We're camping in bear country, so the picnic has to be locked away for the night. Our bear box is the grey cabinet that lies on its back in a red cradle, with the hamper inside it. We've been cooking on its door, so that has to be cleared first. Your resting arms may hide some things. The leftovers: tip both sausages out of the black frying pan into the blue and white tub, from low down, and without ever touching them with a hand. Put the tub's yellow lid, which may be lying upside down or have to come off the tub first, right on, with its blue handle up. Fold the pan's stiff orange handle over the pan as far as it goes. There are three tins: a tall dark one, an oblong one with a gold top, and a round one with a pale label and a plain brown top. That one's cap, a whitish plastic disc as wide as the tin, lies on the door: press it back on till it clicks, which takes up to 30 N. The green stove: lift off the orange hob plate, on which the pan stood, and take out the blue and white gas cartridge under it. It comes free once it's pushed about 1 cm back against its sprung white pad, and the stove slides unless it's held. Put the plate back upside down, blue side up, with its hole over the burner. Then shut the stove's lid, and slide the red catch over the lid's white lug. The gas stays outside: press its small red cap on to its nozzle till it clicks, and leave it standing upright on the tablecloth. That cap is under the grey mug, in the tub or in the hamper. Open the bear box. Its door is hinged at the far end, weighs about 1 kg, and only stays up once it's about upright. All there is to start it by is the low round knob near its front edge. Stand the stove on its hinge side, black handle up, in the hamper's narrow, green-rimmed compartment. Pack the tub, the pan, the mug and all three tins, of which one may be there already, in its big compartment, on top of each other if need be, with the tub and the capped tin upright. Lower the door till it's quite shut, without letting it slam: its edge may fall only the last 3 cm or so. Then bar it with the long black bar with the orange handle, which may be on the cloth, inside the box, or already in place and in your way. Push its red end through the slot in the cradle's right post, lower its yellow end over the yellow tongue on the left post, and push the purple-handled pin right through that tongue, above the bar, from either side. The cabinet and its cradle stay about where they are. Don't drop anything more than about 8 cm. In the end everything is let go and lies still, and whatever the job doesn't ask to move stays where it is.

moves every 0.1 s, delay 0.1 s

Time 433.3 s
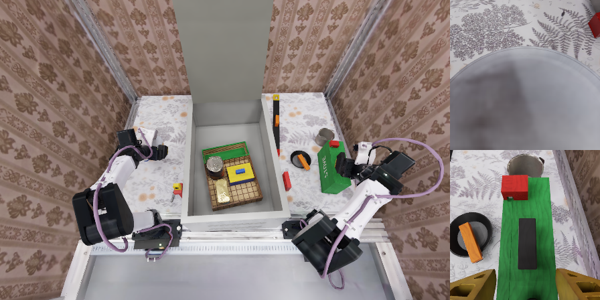C561 R611673331508571570599501489044 L416693359516575565598497479075

L511495459510518498490
L512493468509516498490
L514493469510517499490
L515494467511518499490
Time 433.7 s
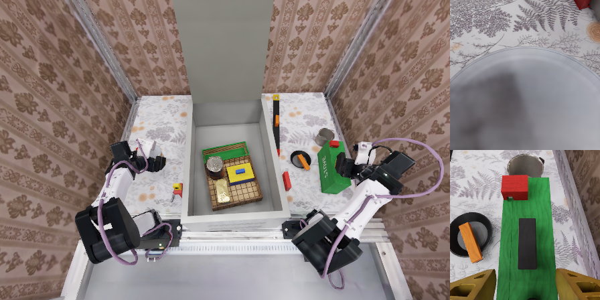C561 R611673331508571570599501489044 L415696348522573565596497471075

L514498459512518499490
L515496468510516498490
L518499472510514498490
L518500475510512497490
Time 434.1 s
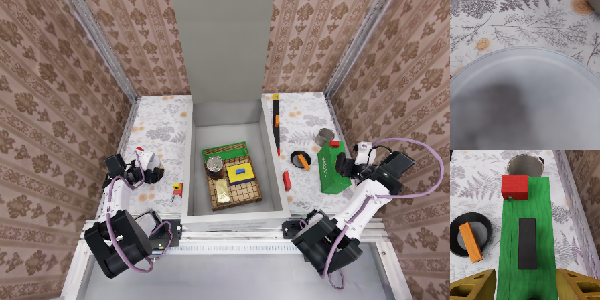C561 R611673331508571570599501489044 L415699337526571566593500463075

L517502474509510497490
L516501478508509497490
L516497485508509496490
L516498491508508496490
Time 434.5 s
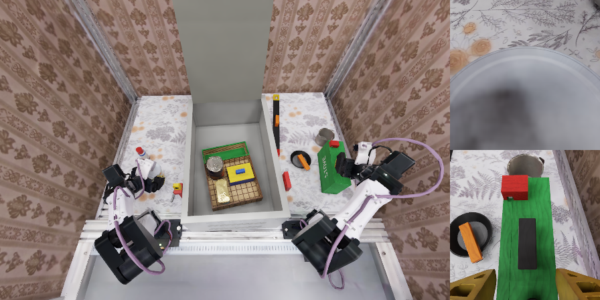C561 R611673331508571570599501489044 L416702330527569567591503460075

L515498495507507495490
L515499498507506495490
L512497501507506495490
L510498502507505495490
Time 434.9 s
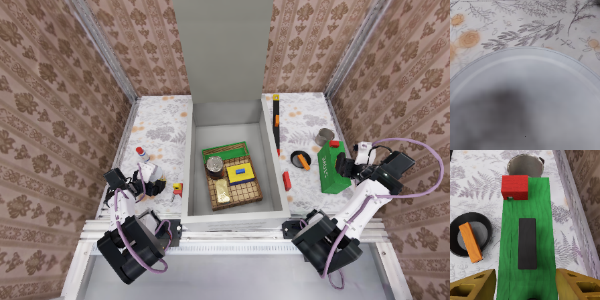C561 R611673331508571570599501489044 L417705328529569566591502458075

L510500501506505495490
L509503500505504495490
L509503498504503496490
L509502497503503496490
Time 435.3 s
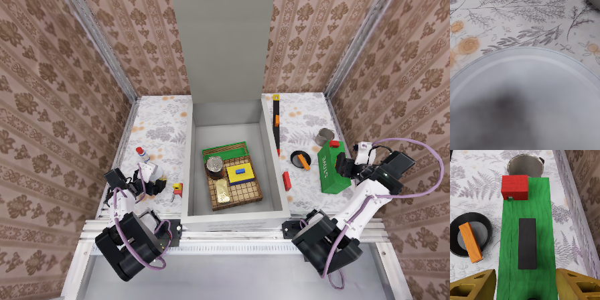C561 R611673331508571570599501489044 L417705329532566568590502456075

L509502495502503497490
L508502495501502496490
L508502495501502496490
L508502495501502497490
